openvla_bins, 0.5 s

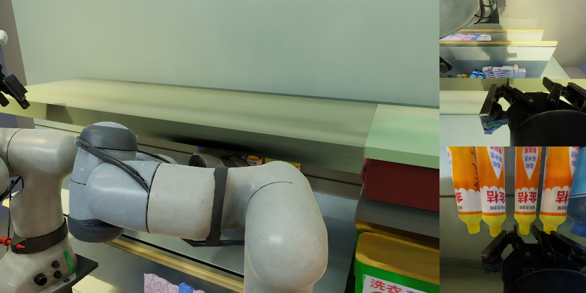R 121 -4 1160, 53 -17 83, -85 -17 51, 46. L -582 -115 956, 21 70 69, -90 -13 41, 88. Camera 600, 0 -95 -32

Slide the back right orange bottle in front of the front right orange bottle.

128 128 128 128 128 128 133 128 128 128 128 128 128 255
